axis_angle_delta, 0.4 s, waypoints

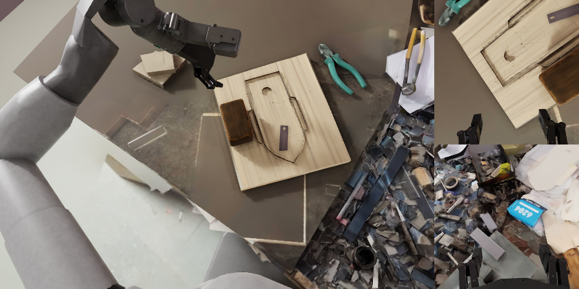R 360 -537 139, 71 40 -58, 48 -88 -2, 72. L 483 262 124, 29 -43 -86, -96 -10 -27, 72. Camera 137 51 702, 28 24 -93, 38 -92 -13

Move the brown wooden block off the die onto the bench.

left position: -3.2 -2.6 0.0; rotation: 0.45 0.10 -0.89 26.7
